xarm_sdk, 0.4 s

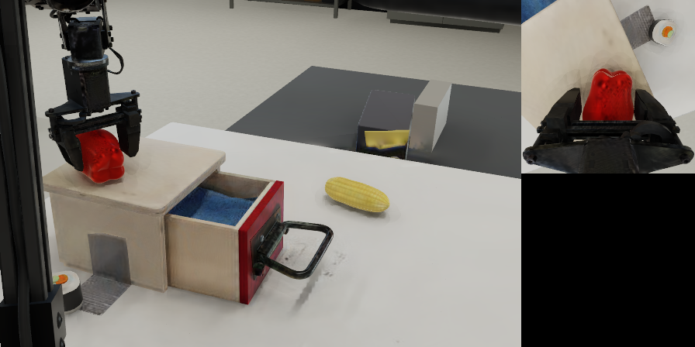R 304 199 135, 0 0 -100, -89 45 0, 56. Camera -162 -201 399, 81 37 -45, 41 -91 0
arm.set_servo_cartesian([303.5, 198.8, 134.8, 179.8, 0.1, -116.8])
arm.set_gripper_position(844)

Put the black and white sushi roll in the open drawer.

arm.set_servo_cartesian([303.0, 198.5, 154.8, 179.8, 0.0, -116.8])
arm.set_gripper_position(850)
